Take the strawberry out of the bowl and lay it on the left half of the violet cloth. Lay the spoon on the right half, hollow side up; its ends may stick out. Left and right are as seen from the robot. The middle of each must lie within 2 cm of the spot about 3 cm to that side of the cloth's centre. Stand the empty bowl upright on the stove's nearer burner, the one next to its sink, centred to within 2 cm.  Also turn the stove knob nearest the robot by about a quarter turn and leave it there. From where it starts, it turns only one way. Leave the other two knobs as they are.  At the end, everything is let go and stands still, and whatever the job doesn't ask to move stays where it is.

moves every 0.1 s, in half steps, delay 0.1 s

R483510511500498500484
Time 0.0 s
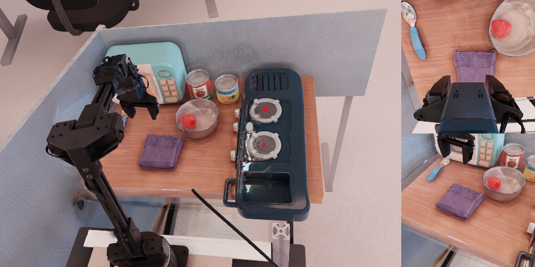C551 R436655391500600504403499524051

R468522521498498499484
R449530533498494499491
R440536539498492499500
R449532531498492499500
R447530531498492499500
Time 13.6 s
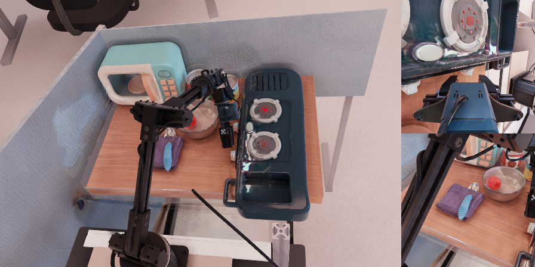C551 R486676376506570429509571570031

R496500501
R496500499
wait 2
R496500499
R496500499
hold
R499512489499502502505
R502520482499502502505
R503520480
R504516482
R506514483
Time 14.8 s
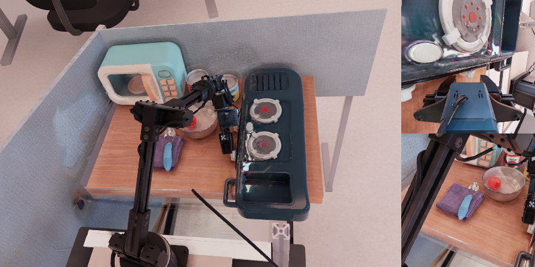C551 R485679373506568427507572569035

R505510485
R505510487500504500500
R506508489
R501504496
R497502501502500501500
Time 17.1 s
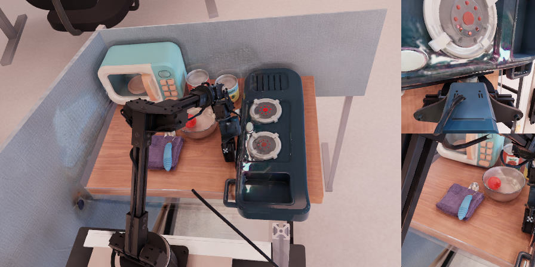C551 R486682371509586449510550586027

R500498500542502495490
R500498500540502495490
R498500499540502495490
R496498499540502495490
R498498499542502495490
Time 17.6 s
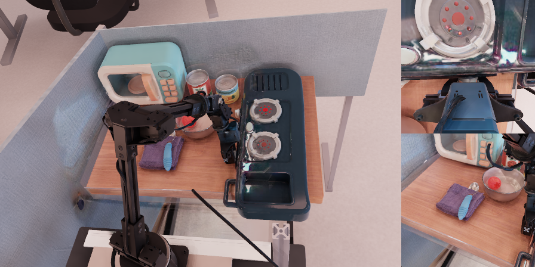C551 R486683372513598482511516598027

R498498499542502495490
R496498499539502496490
R499498497539502496490
R499498496539504496490
R499498496540504495490
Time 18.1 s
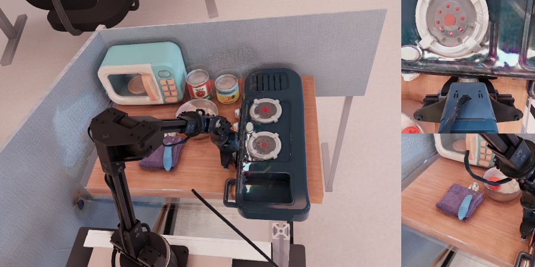C551 R486683372517597518511480597027

R499500496537504496490
R501498496537504496490
R495498496529502501490
R499498496522504499490
R503500491516506497490
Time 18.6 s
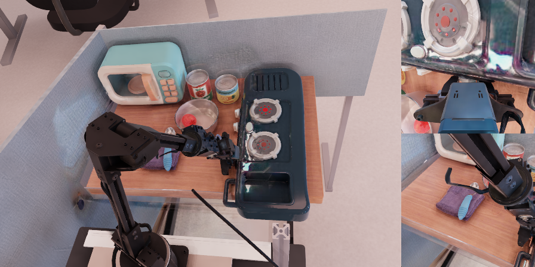C551 R486682373520587546511452587027

R501500492520506498490
R500500494518504498490
R501502490525504496490
R503506486532504498490
R503508486522504499490
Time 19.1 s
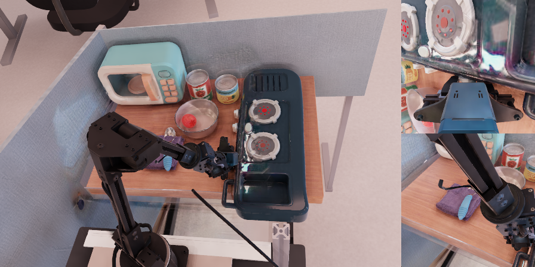C551 R486682373523576561510436576027

R503504492506504500490
R502496501501500498490
R502496501
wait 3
R501500498500500500514
R500500500500500500508
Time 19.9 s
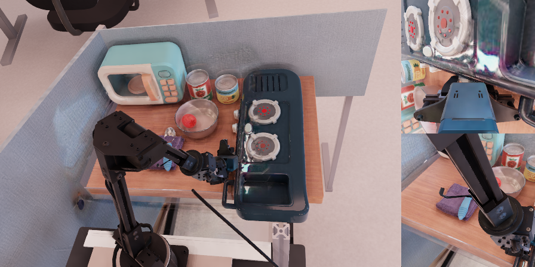C551 R486682372524571566509430571027

R501500498500500500506
hold
hold
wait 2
R491486489
R482474477
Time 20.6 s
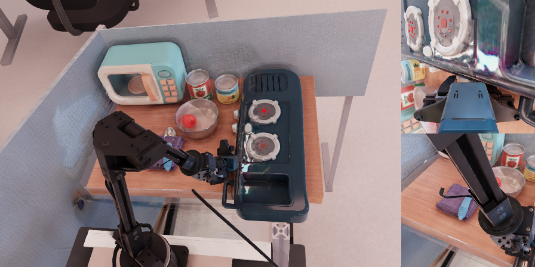C551 R486682372524571566509430571034

R475454494490500503500
R473454512483498507500
R484454522488494498500
R479470531490490499500
R482480534487496500500
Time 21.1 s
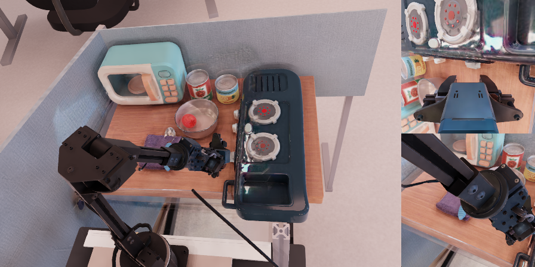C551 R481674370521579558515439578034

R473482542486492504500
R478480541485494499500
R478482541485494499500
R466484552477492505500
R457480564472492507500
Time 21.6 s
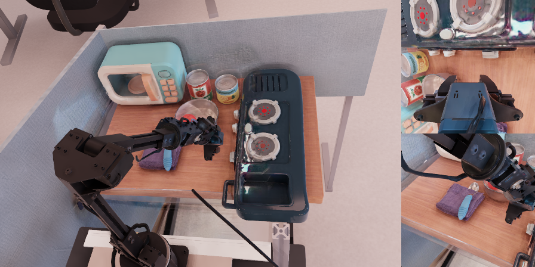C551 R478669378519586548517449584034

R460486556477492507500
R457488557477492507500
R454488560471494509500
R460490556478492507500
R459494553477492507500
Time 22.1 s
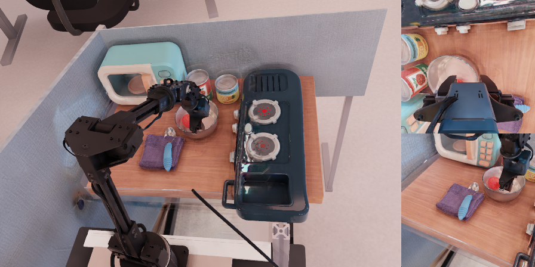C551 R470665392510595528518470594034

R460496554474496508500
R460498554477496507500
R466514537481494506500
R475526525486494504500
R480528516488496504500
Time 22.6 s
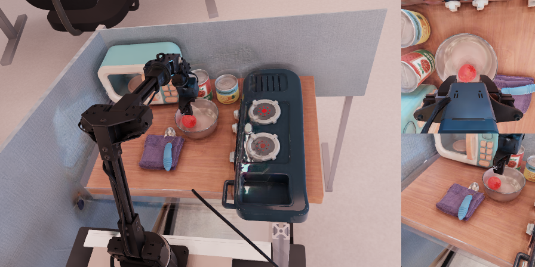C551 R463665402503599510517489598034

R482522515490498503500
R483518513492498504500
R482516511492498504500
R482514509492498504500
R487510508
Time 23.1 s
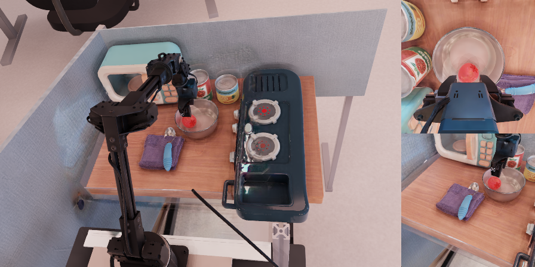C551 R461669405501600503516497599034

R493504502
R501502498
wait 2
R494500500
R494500500
R496500501
R496502501
R496500501
R496500501
R496500501
R496500501
R496500501
R496500501
R496500501
R496500501
R496500501
hold
R496500501
hold
R496502499
R496500501
R496500501
R494500500
R496500501
R496500501
R496500501
R496500501
R494520498500506500517
R492538497500510500517
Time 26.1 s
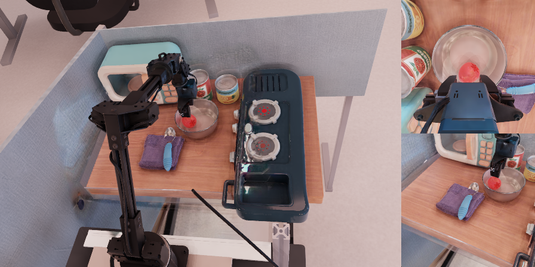C551 R460671405500600501516498599037

R491544495498508499510
R493542496
R491538497497502501500
R490530499
R492524499498502499500
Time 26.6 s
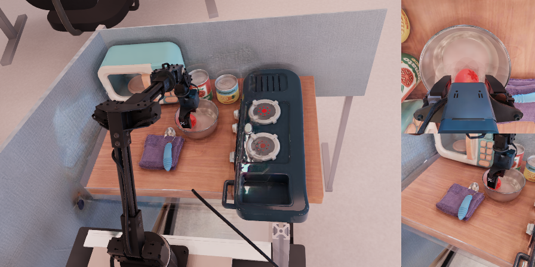C551 R460679404500600501521499598050

R490522499
R492520497
R492514497498500499500
R499504502500502500500
R504496506
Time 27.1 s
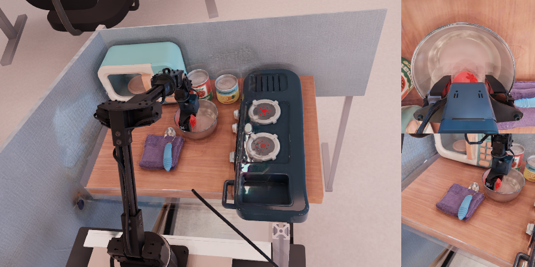C551 R459682404500600500523500597050

R503496503
R501498504
hold
hold
hold
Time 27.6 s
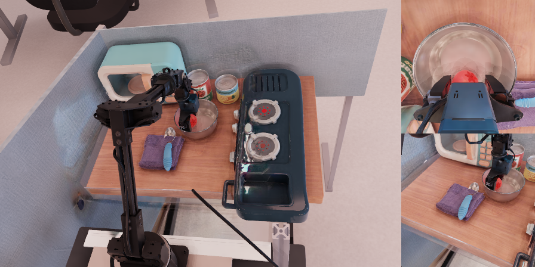C551 R460682404500600500523500597050

hold
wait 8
R498500499502500501494
R501500498500500500494
R501498498500500500488
R501500498500502500488
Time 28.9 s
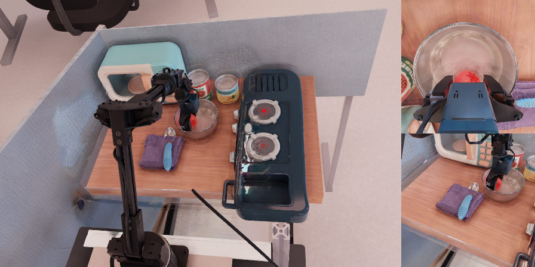C551 R460682404500600501523499597043

R499498497500500500488
R499498497500500500488
R500498500500500500494
R500500500500500500494
R503500499500500500494
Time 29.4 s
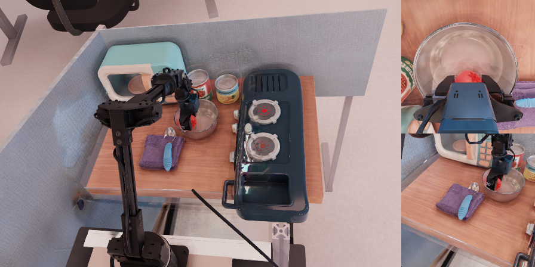C551 R460682404500600501523499597040

R501498498500500500504
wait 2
R503470497500494500500
R509442499500488500500
R487422483500478500500
R465410471504470499500
R448442461504470499500
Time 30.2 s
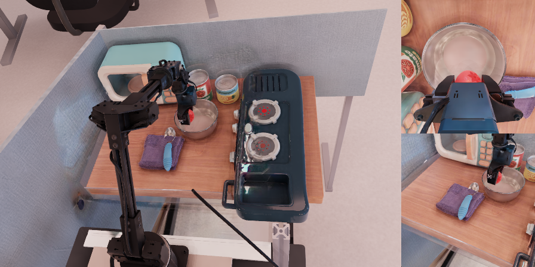C551 R459673402500600500513500599040

R434480458502472501500
R428500457500474500500
R454500474500482500500
R456504474502482501500
R448512466502478501500
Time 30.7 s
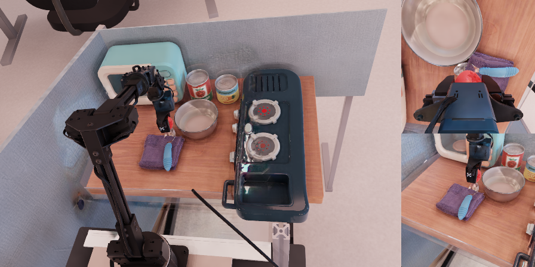C551 R446669393500600499494501600040

R438516458500476500500
R450510472500482500500
R468518483500486500500
R479528487500486500500
R481530487500486500500
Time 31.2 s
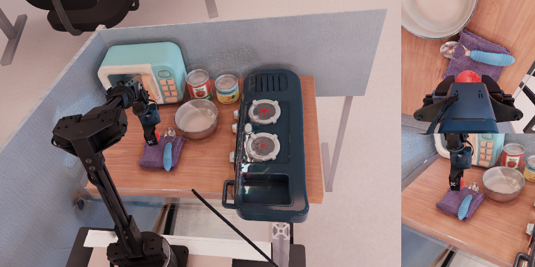C551 R437673386500600500480500598040

R483528488498490499500
R485522489498492499500
R489520490498492499500
R490518492498492499500
R490516492500494500500
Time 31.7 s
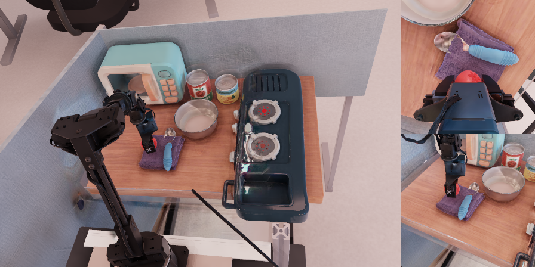C551 R434677384500600500474500597040

R492512493
R498502499
R502496505502500501500
R502496505
hold
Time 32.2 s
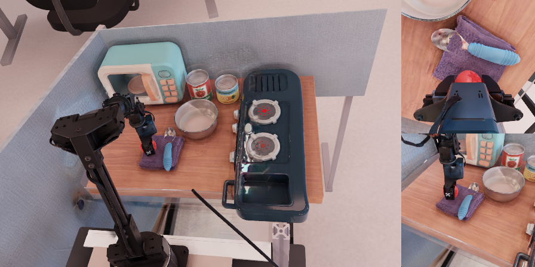C551 R433679384500600500472500596040

hold
hold
R500500500500500500514
R500500500500500500510
R500500500500500500507
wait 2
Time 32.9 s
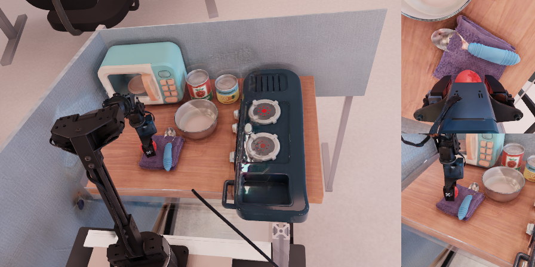C551 R433679384500600500472500596049

hold
R504472501504504501500
R508442501506510500500
R532442507512516502500
R557454511516520501500
R575466509514524503500
R580478506512524502500
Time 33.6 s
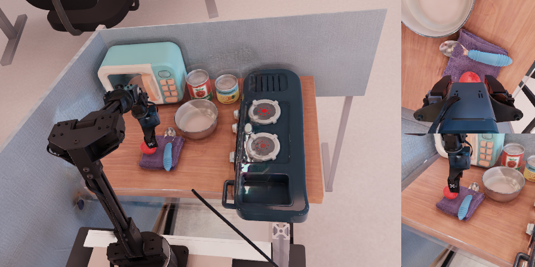C551 R439670385500600507481493598049

R581490504512524502500
R576496505512522502500
R556498502508516503500
R544508500506514502500
R538514500506512502500
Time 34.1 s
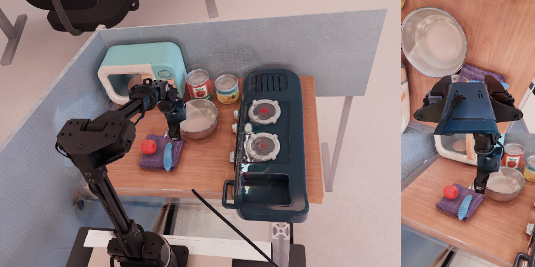C551 R455667387500599516496484599049

R535516497504512501500
R530516498501510503500
R524516498501508503500
R520514498501508503500
R515510499501506503500
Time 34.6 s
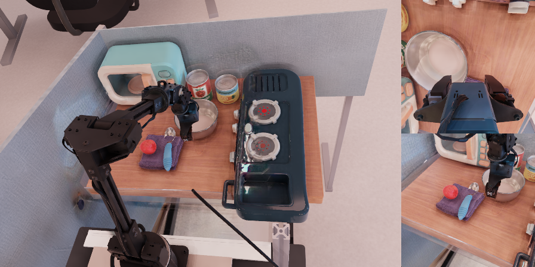C551 R462669388501598520502480598049

R514510496
R508502503502502501500
R500494506503502499500
R498494506
R497498503
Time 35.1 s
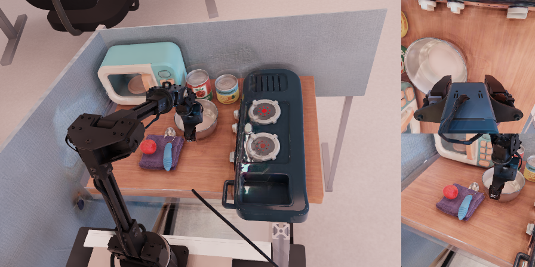C551 R464670387501598520504480598049

hold
hold
R501514503500500500478
R501526504500502500478
R499534502497500501487
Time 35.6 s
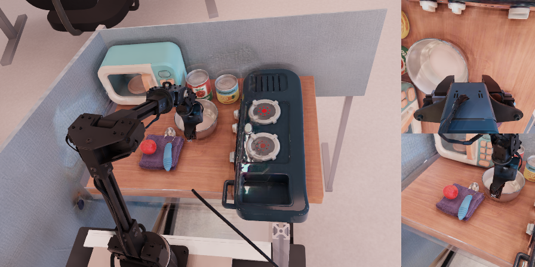C551 R464671388501598522504478598035

R498530499
R498524499
R498520499
R499522497
R496518499
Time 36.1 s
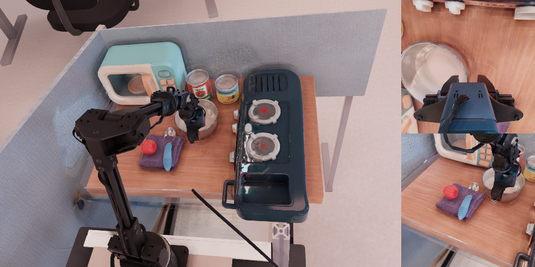C551 R465676389502598521505479598028

R497508501
R499498502500500500500
hold
hold
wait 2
R497502501500500500472
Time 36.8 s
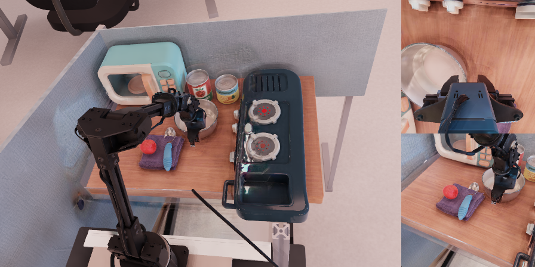C551 R465678389501598521505479598028

R496502501500500500472
R496500501500500500485
hold
hold
hold
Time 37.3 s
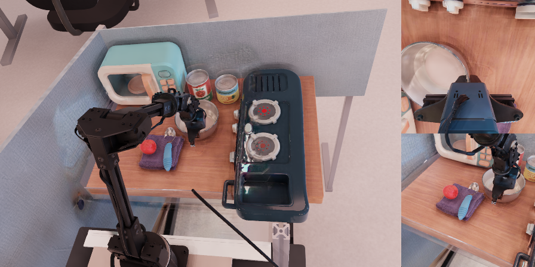C551 R465678389501598521505479598005

hold
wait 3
R502474501500508500496
R503450497500516500496
R516430491503526499496
R527418488505534498496
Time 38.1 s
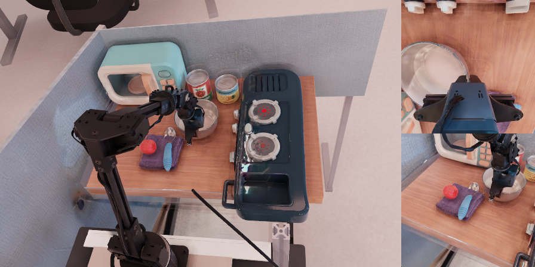C551 R464674388502598519514481597005

R543432474503536497496
R556450466503536497496
R548470472503526497496
R552482465503526499496
R560490455501532498496
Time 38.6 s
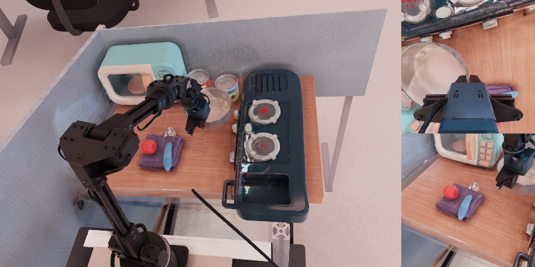C551 R471661384507598520537479590005

R551494460501528498496
R551492460501528498496
R558494454500532500496
R551494460500526500496
R552498459499528497496
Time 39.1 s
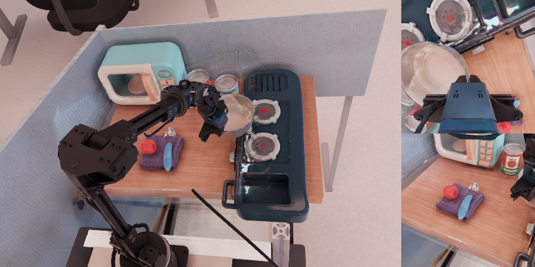C551 R483660375511598518557478579005

R553502457499530497496
R550502460500526500496
R539510467500522500496
R526520473498520499496
R520524477498514499496
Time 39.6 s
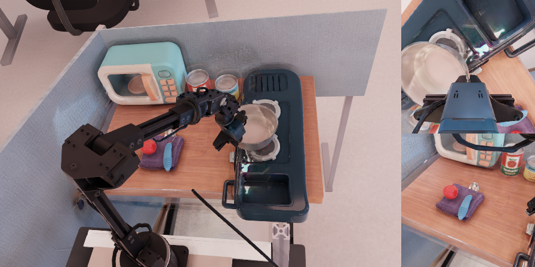C551 R491661367514598515572480567005

R519520481498512499496
R517518482498512499496
R515514486498508499496
R513512486498508499496
R513510487500506500496
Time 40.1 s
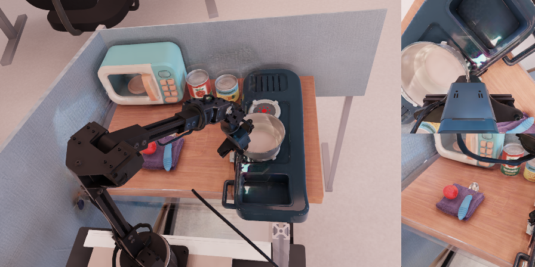C551 R494665365515598513577480561005

R508500496
R506494502503500499496
R504496501
hold
hold
R503500497
R503502497
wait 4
R503498499
hold
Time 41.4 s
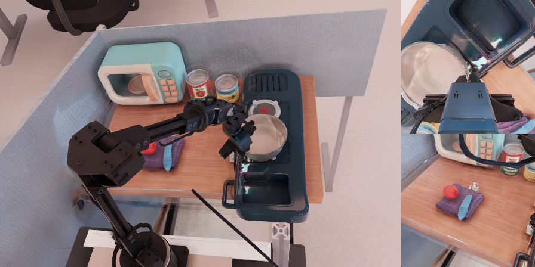C551 R495665364516598513577480560005

R503498499501502498526
R503500499500502500526
R502500501500502500519
hold
hold
hold
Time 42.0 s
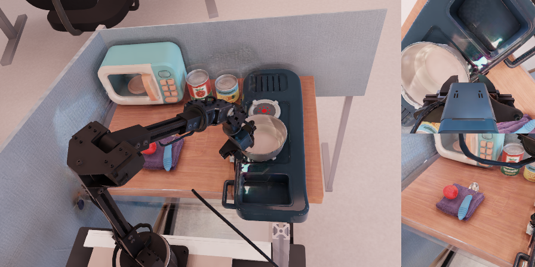C551 R495665364516598513577479560029

hold
R495470496
R486444491
R480432495
R477432499504498495500
R475436498504496495500
R470436500504496495500
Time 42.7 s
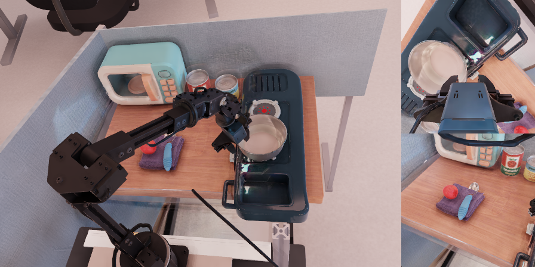C551 R492654362516598513579479558029

R484464499501498498500
R494492498499498502500
R499504497
R499504497
hold
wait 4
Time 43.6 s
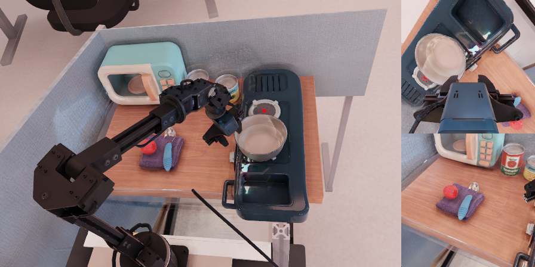C551 R489648362517597514578477559029

hold
hold
hold
hold
hold
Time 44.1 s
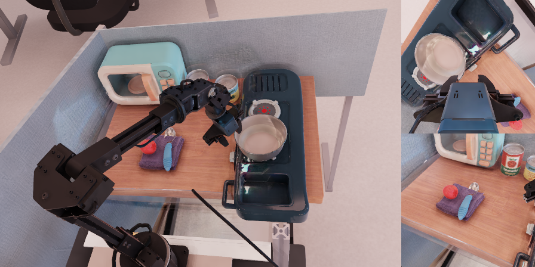C551 R489648362517597514578478559029

hold
hold
hold
hold
hold
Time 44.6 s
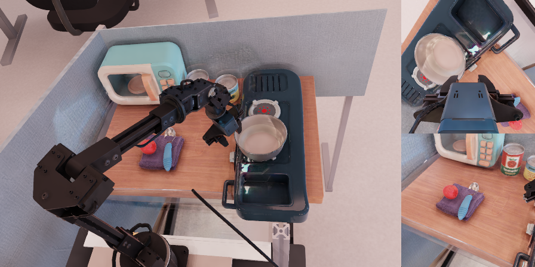C551 R489648362517597514578478559029

done
